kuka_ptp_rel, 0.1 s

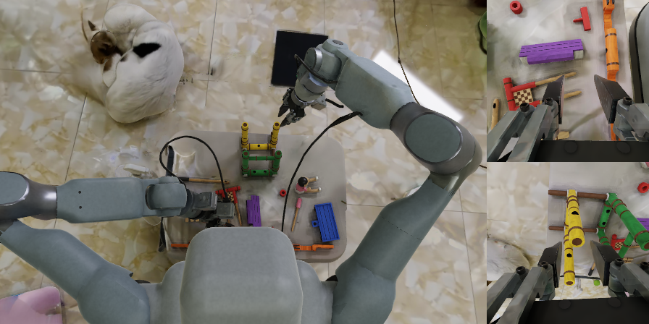R joints 61 62 -112 78 -116 10 61, 537 -128 210, -5 32 -94, -99 -14 1, 33. L joints -43 -35 102 -132 -61 30 14, 255 23 101, -1 -52 -85, -100 6 -2, 33. Camera -4 -2 1285, 35 -1 -94, -1 -100 0

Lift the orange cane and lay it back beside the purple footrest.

R: GRIP(34.1)
L: PTP_REL {A1 3.64, A2 -0.87, A3 2.08, A4 -0.53, A5 1.80, A6 -2.15, A7 -5.03}
L: GRIP(33.9)
